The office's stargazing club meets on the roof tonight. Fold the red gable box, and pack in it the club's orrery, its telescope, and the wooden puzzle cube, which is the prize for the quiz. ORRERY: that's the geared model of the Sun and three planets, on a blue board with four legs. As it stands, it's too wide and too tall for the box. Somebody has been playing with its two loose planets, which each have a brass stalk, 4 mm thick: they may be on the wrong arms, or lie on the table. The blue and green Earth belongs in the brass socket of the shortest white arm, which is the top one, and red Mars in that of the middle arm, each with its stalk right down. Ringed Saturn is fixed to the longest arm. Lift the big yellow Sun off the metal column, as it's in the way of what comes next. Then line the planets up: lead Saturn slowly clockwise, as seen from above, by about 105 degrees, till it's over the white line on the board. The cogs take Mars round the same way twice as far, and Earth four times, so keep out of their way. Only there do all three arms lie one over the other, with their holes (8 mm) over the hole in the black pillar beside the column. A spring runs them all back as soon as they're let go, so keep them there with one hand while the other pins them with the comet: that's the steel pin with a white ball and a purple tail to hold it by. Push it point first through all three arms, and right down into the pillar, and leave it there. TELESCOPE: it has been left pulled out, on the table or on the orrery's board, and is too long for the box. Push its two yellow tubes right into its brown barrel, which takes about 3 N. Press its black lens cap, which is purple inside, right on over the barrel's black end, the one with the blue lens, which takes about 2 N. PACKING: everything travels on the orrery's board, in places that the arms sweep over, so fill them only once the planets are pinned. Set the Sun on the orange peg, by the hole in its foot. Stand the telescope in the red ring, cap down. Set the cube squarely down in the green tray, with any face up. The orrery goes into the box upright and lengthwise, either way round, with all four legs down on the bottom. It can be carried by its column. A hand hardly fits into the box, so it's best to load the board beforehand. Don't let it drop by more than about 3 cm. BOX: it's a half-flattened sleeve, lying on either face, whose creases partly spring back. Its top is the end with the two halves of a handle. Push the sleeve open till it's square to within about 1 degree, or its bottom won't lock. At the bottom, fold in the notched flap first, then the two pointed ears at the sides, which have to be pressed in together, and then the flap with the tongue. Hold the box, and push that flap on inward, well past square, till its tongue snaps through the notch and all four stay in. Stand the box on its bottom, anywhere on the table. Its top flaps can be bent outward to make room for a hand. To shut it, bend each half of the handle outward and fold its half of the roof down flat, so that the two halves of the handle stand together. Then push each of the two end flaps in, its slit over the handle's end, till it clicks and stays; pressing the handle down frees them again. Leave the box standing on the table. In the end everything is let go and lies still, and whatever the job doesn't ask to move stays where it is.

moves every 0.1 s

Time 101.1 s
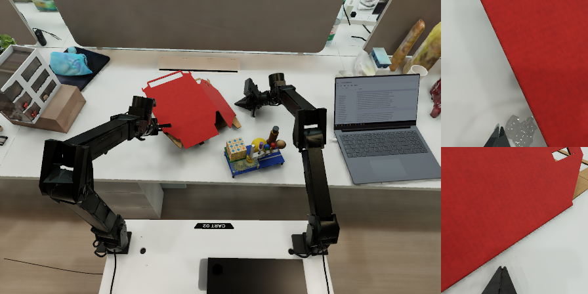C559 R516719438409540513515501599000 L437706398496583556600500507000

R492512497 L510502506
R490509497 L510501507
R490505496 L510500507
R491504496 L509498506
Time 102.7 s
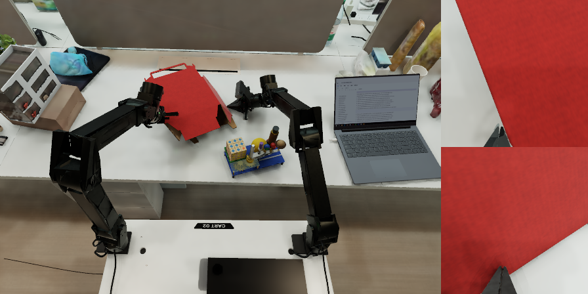C559 R508719434410542511512498599000 L442699406494582557600503506000

R482506487498496497500 L501496505500508498500
R483507487497496497500 L502496504500508497500
R483508486497496496500 L503496504500508497500
R482510486497496496500 L503496504500508497500
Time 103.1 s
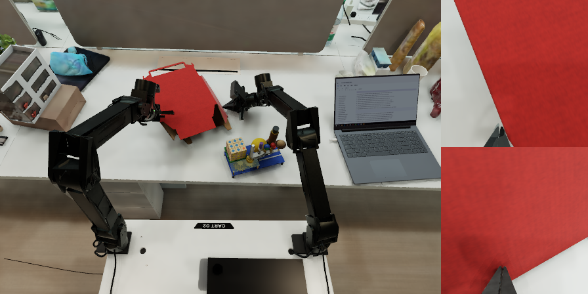C559 R503717432410543508508498600000 L439698407496583556600504501000

R483511486497496496500 L503497504500508497500
R487512487496497497500 L506498502501507497500
R488513488496497497500 L507498502501506496500
R488514488496497497500 L507498502501507496500
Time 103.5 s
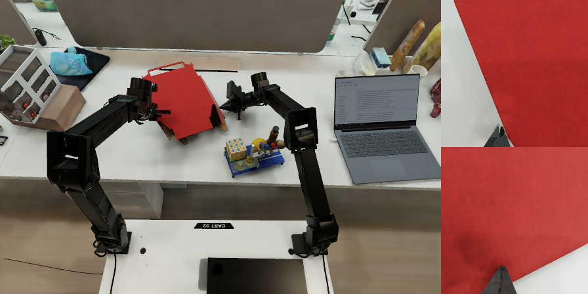C559 R500716431411545506506497600000 L436697408497583556600504498000

R486514486496497497500 L506497502501507496500
R488515487497497497500 L508497502501506496500
R487515487496497497500 L508497501501507496500
R486515486496497496500 L507497501501507496500
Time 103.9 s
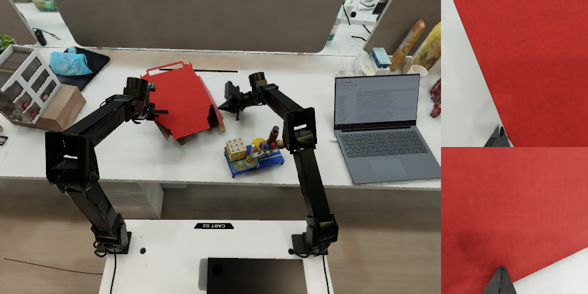C559 R498716430411546505504497600000 L434697408498583556600505497000

R486515486496497496500 L506497502501507496500
R489516487496497497500 L510497501501507495500
R491516489496498497500 L513497501501506495500
R492516489496498498500 L514497500501506495500
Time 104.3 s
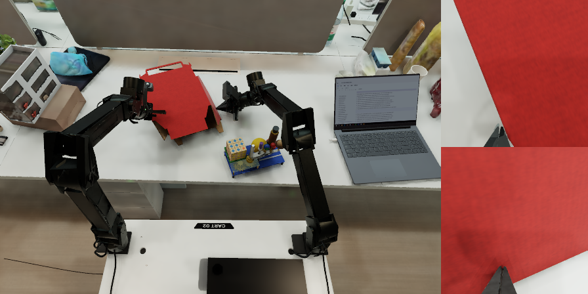C559 R497716429412546504503497600000 L433697408499583556600505495000

R493516489496498498500 L514497500501506495500
R492516489496498498500 L514497500501505495500
R493516490496498498500 L514497501501505495500
R493517490496498498500 L513497501501505495500
R492517489496498497500 L511498500501504496500
R492517489496498497500 L508499499500503498500
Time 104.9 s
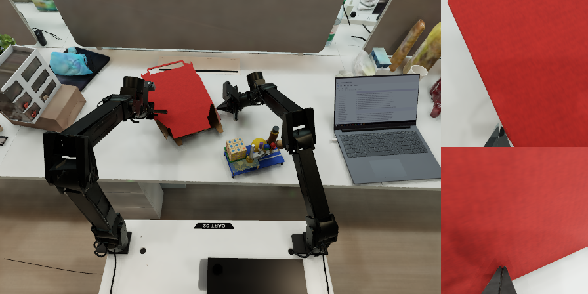C559 R497715429412547505503497600000 L436696409504582557600501492000

R492517489496498498500 L504500499
R492516489496498498500
R492515489496498498500 L498501500
R492514490496498499500 L497501500
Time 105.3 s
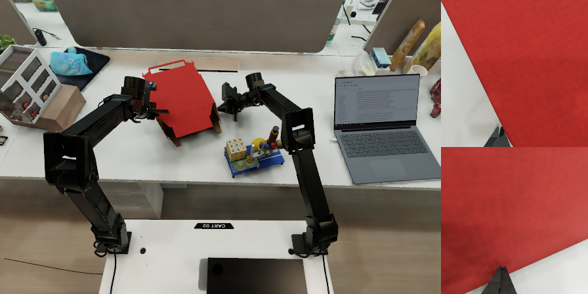C559 R496717428412548503503498600000 L437696409506582557599499490000

R494512491497498499500 L496501500
R497508494 L496501500
L496501500
R502499502 L496501501
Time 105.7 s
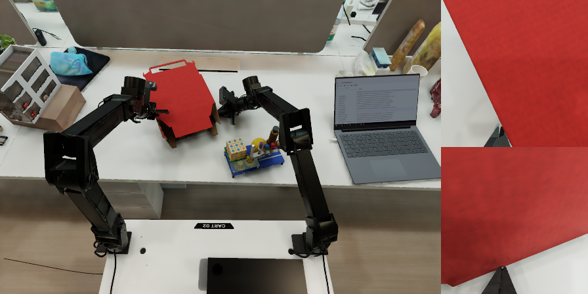C559 R494720425413549500501501600000 L437696408506582556599500490000

R502499502 L496501500
R502499502 L496500500
R502499502 L497500500
R502499502 L497500500
R501499502 L498500500
R501499502 L498500500
R501499502 L498500500
R501498502
R501499502
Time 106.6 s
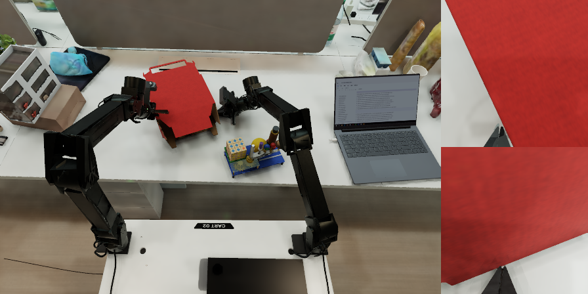C559 R494720426413548501501501600000 L437697408506582556599500490000

hold
hold
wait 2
R507489502500500500540 L490492498499499497500
R514478504499501500540 L479484497499499494500
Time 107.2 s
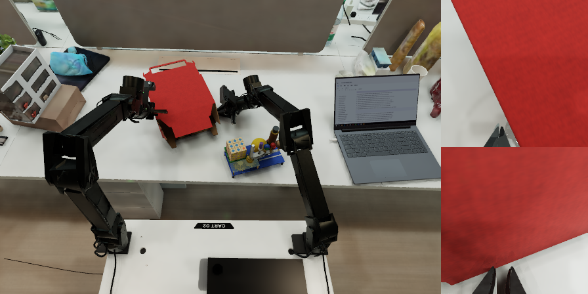C559 R495718426412548500501501600020 L434695408506583555600498491000

R511462493495504505540 L468483502497497482522
R508449484492508509531 L465487507495496470522
R501439481492512513518 L464492508492496464515
R495440479491513514507 L467493507491497462500
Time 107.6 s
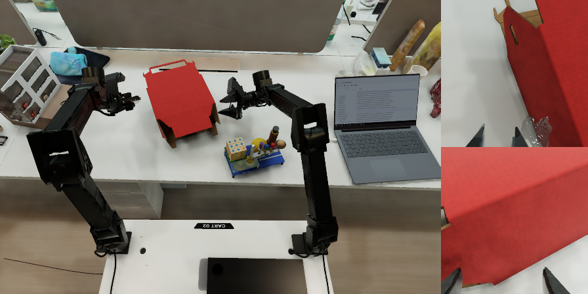C559 R499701420408539506512512599061 L418690412530580553593464500022

R492444477487516517500 L467490507491496459500
R491445476484519520500 L466489507491496458500
R488446475482521523500 L466488507492495458500
R487447477481524524500 L468487506492496459500
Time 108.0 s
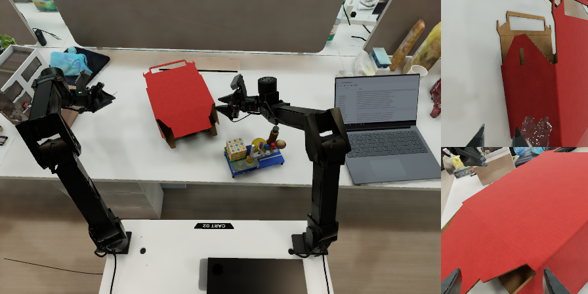C559 R496684408405520522528537589061 L401687417561561550564425513022

R485457478481524524500 L471486506493496462500
R483465480482524524500 L473487504493496464500
R480478481482524524500 L488489501496498476500
R478485481482524524500 L501492497498500488500
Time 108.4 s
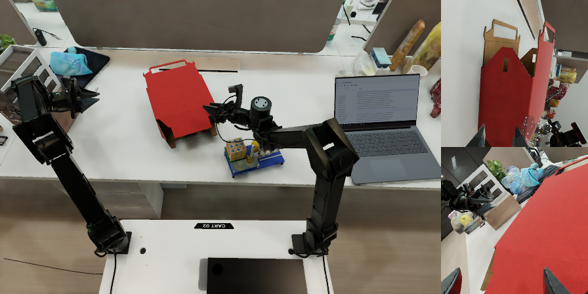C559 R487675398411504545536565567061 L390685418576541551534409523022

R477490480481525525500 L505491499501501495500
R477491479481526526500 L505493500502501496500
R477495478481527527500 L504496500501500496500
R479500479480527527500 L503497500501500497500
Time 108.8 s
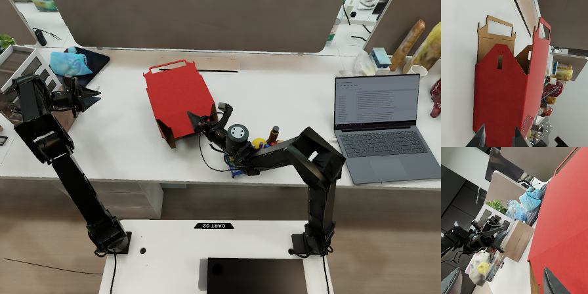C559 R475675387428494569529588538061 L392685418577539550533408522022

R483514481480526525500 L501496500
R486521483481526524500 L501496500
R490527486483524522500 L501497500
R493529488484521521500
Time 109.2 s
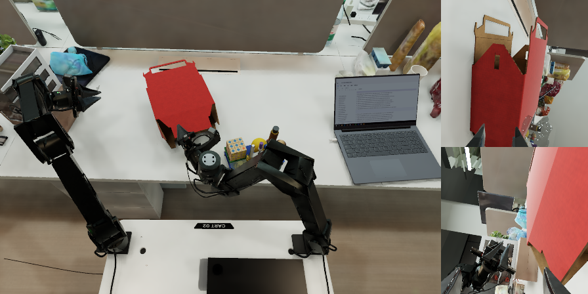C559 R467684378451497587511599509061 L392684418578538550531408521022

R501528496489517516500
R506527501492512511500
R508515503496508506500
R506503502499505504500
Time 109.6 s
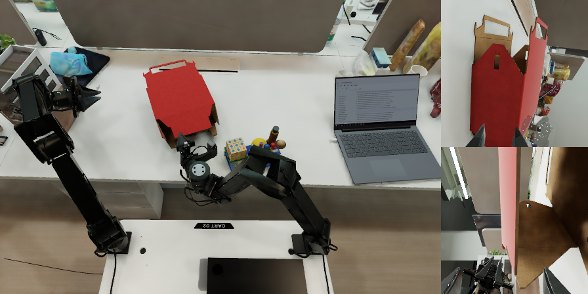C559 R467693378461501592501600499061 L392684418578538550531407521022

R504497501500503503500
R504499500
R504499501
R504499500
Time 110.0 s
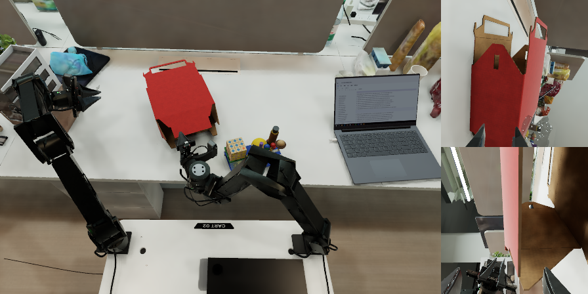C559 R467693378462500593499600499061 L392684418578538550532407521022

R503499500
hold
hold
hold
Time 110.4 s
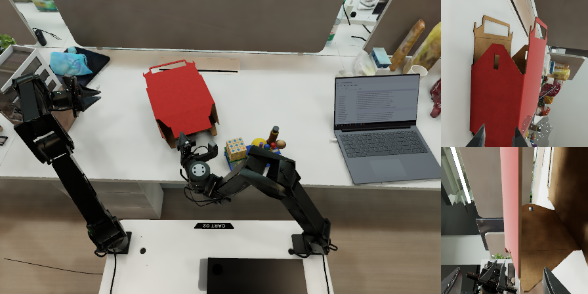C559 R468693378463500593499600499061 L392684418578538550532407521022

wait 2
R500499507
R501499514501501500500
R500499521
R498501522
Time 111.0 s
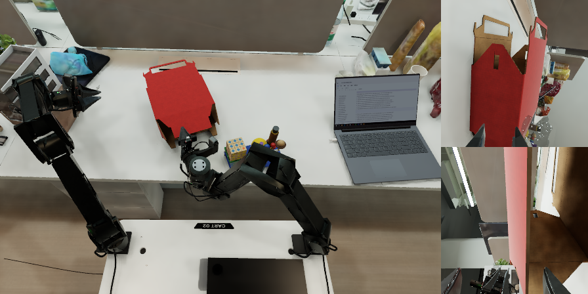C559 R468691384465499594497600500061 L392684418578538550532407521022

R497502520500500497500
R496503512
R496504510
R495503510
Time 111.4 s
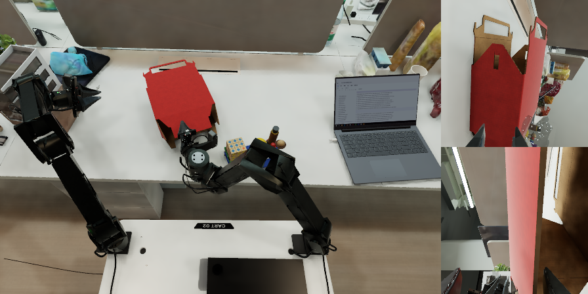C559 R467691389466499594498600500061 L392684418578538550532407521022

R495503510
R496503508
R496503508
R496503507
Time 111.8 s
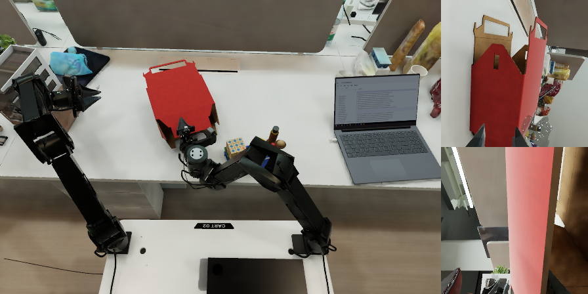C559 R466691392466499594498600500061 L392684418578538550532407521022

R497504506
R497504505
R497503504500499499460
R498503502500499499460
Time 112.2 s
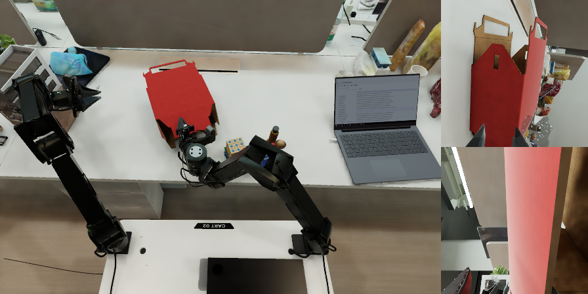C559 R466691393466499594498600500038 L392684418578538550532407521022

R498503501500499499460
R499502501500500499472
R499502501500500499486
R499501501
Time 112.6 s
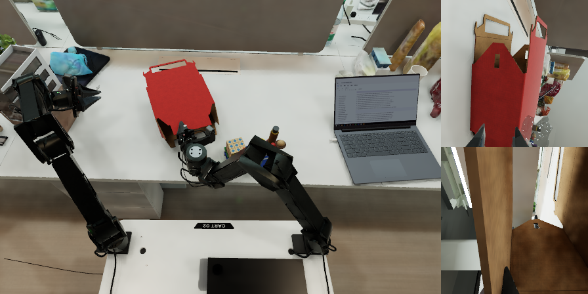C559 R466692393466499594499600500002 L392684418578538550532407521022

hold
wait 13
R495497499501500496498
R491494497503500492498
R482489492506500483498
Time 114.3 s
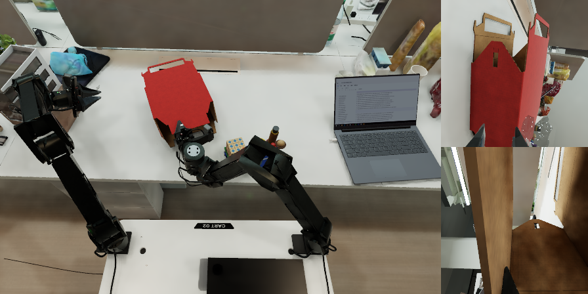C559 R463690393465500594505600502002 L392684418578538550532407521022

R475485489509500477498
R472487488510501475498
R473491488509501475498
R474494489509502475498
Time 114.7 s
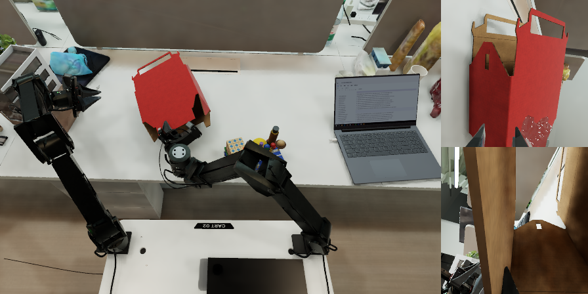C559 R452686389464499593533593514002 L392684418578538550532407521022

R474495489509501474498
R475497489509501473498
R476498490510501473498
R481499492510502474498
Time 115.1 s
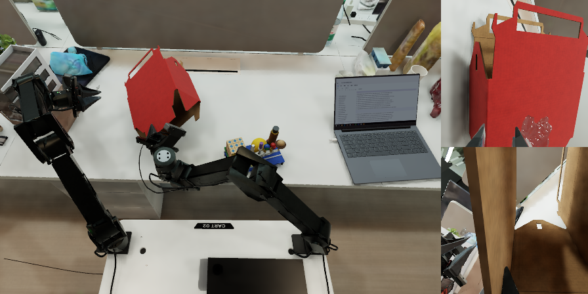C559 R441685385463499593561576525002 L392684418578538550532407521022

R487499494510502474498
R494501497510502474498
R498504498510501474498
R502509499510500475498
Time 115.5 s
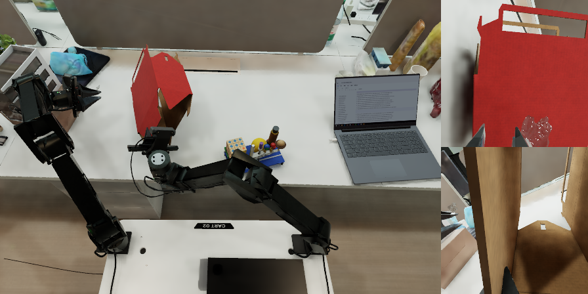C559 R439688383463501593581548532002 L392684418578538550532407521022

R504512499511500476498
R506517500511500477498
R507520501511499478498
R505519501509500482498
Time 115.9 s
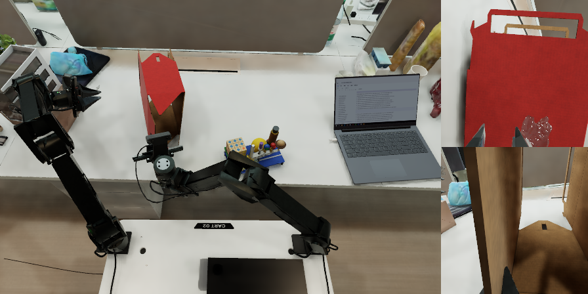C559 R440696383461501592591518538002 L392684418578538550532407521022

R504518501508500485498
R502513499505500490498
R502509500504501494498
R502504501502502498498
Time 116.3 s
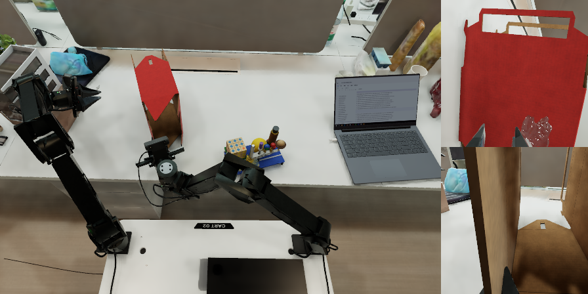C559 R440701383460500592591505540002 L392684418578538550532407521022

R502502501
R503501500
R503501500
R502501500
R502501500
R502501500
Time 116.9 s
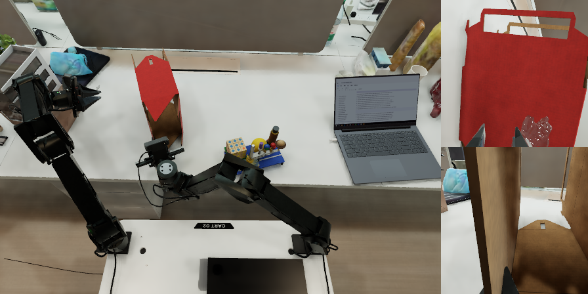C559 R440701383461499592592504539002 L392684418578538550532407521022

R502501500
hold
hold
hold
hold
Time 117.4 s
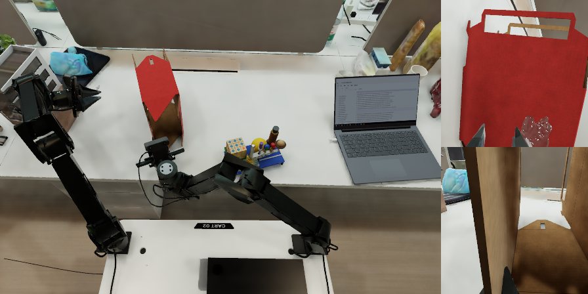C559 R441701383461499592592504539002 L392684418578538550532407521022

R501501501500500499540
R500501501500500499540
R498499500500499501529
R497497499500498502509
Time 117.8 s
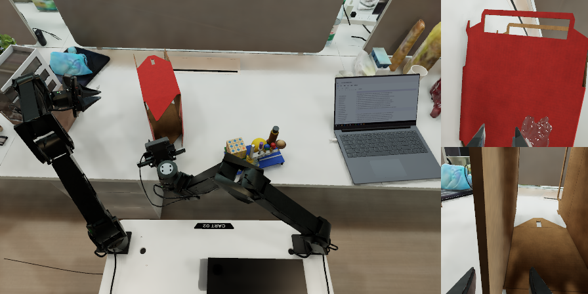C559 R442702383462501593593502538041 L392684418578538550532407521022

R500496493
R503495487
R507491475
R511485467501500503500
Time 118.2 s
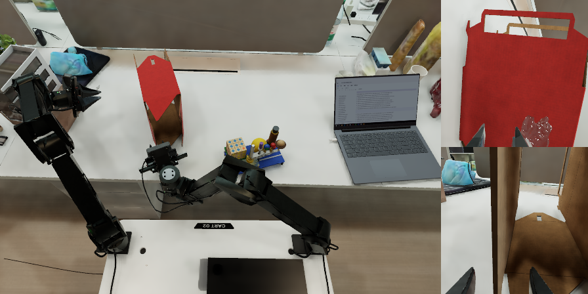C559 R444703377461502592592501539041 L392684418578538550532407521022

R510486472501500503500
R517486486502502503500
R527485497503504503500
R532483509504506503500
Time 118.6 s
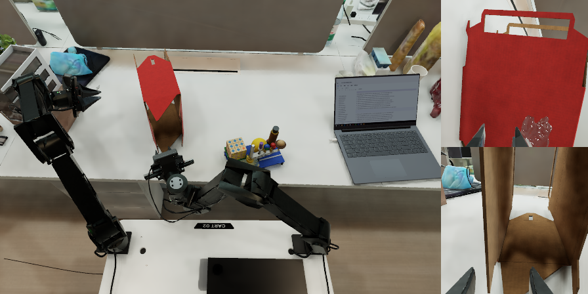C559 R451700372463499593593502537041 L392684418578538550532407521022

R532482518504506503500
R530484520504505503500
R525487520503503503500
R517490518502501502500
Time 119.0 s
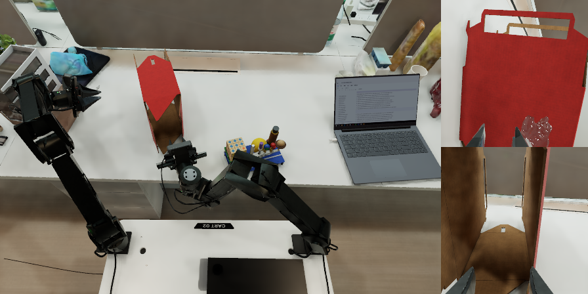C559 R463696380471495595596502530041 L392684418578538550532407521022

R512492515
R509493512
R505494507
R503494506
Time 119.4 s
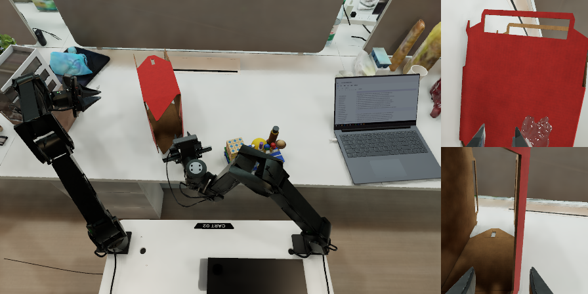C559 R466695384471495596596502529041 L392684418578538550532407521022

R503495506
R504495507
R504495506
R503495505501499502500
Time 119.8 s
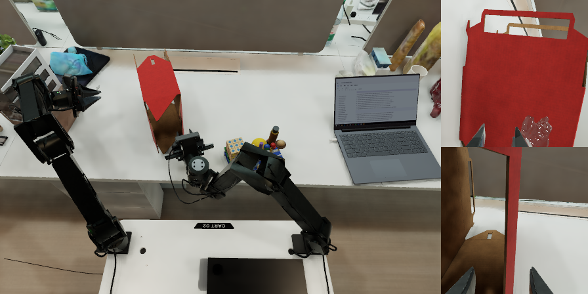C559 R468695387471495596596501529041 L392684418578538550532407521022

R503495506
R502495504
R500496501
R499496499
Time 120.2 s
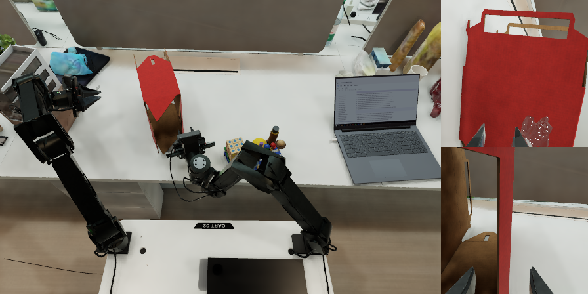C559 R469695388471495596596502529041 L392684418578538550532407521022

R498496499
R498496499
R499496500
R499497500
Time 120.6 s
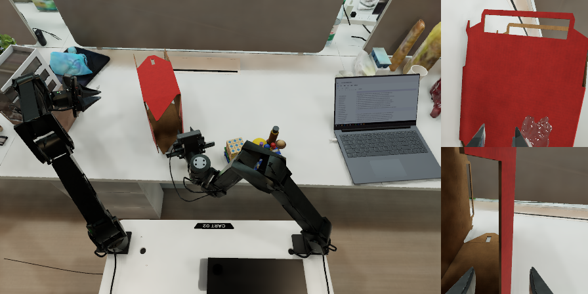C559 R469694388470494595595502530041 L392684418578538550532407521022

hold
hold
hold
R499499506
R498498513500500502500
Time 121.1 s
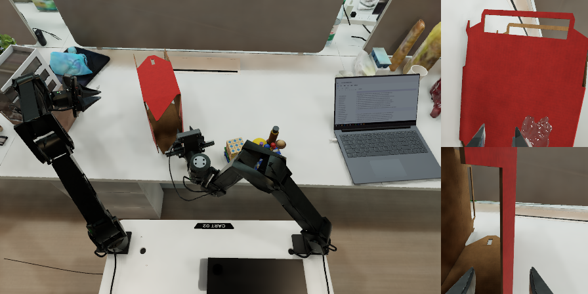C559 R468693389470493595595504530041 L392684418578538550532407521022

R498500517
R498504517
R497506513498500499500
R498505511
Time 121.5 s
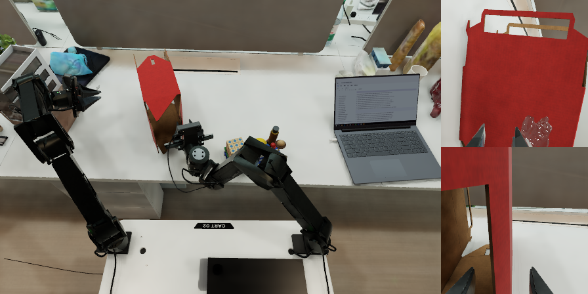C559 R468691395471492595595506530041 L392684418578538550532407521022

R498505509
R499506507499500499500
R499506507
R499506508
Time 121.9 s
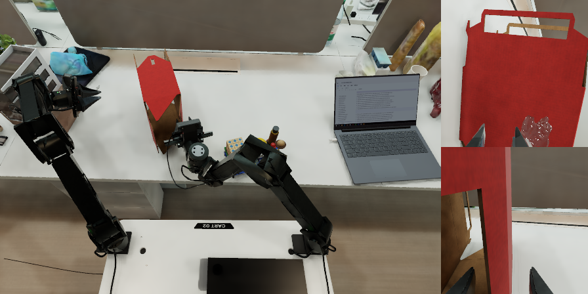C559 R467691398471492595595507530041 L392684418578538550532407521022

R499505508
R499506506
R499506503499500499460
R499506501499500499460
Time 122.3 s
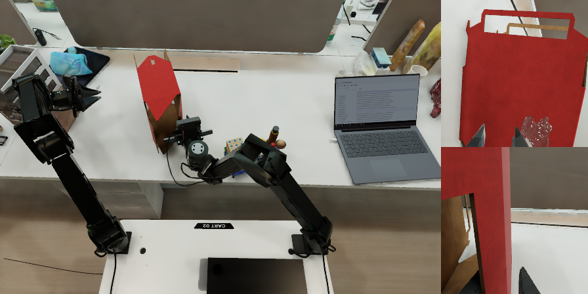C559 R467691400471492595595507530017 L392684418578538550532407521022

R500506501499500499473
R500506501499500498493
R500506501
R500506500
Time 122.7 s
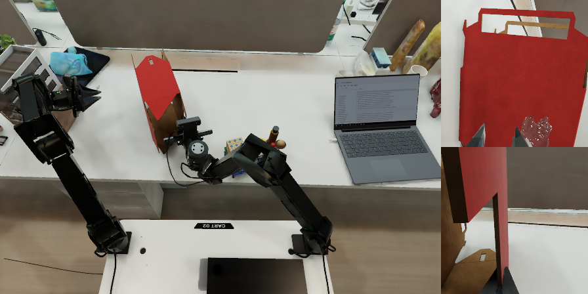C559 R467691400470492595595507530002 L392683418578538550532407521022

R500505500
R500505500
R500505500
R500505500
R500504500
R500504500
R500504500
R500504500
R500504501
R500504500
R500504500
R500504500
R500504500
R500503500
R500503500
R503490501501500495498
R507477503504500490498
R518467507507500482498
R529460511510501477498
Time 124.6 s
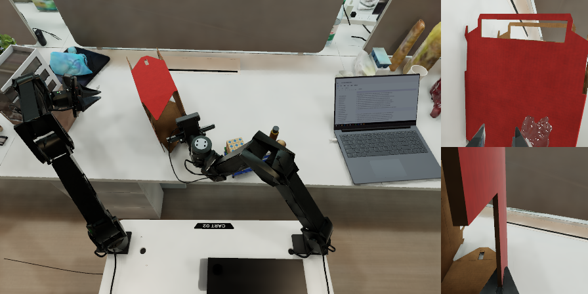C559 R469687401466495594594490534002 L392683418578538550532407521022

R529461512512500476498
R525465511513500476498
R514472505513499477498
R506478500513499478498
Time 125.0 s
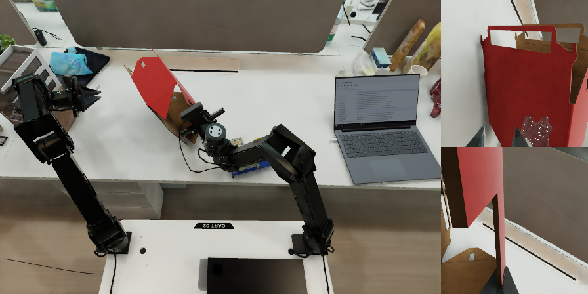C559 R477679404460494592584458534002 L392683418578538550532407521022

R499484498513499477498
R494487496514499476498
R489492494514499475498
R485494492515498476498
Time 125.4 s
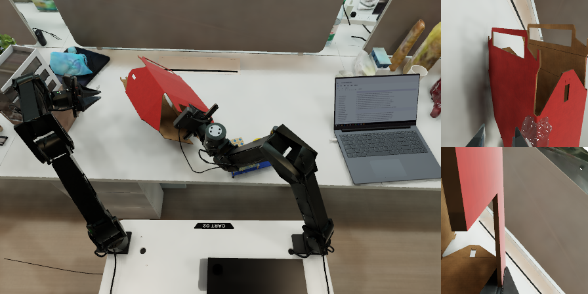C559 R472679402453495588564429530002 L392683418578538550532407521022

R480498489515497477498
R479501488515497478498
R479502486515497478498
R479502485516496479498
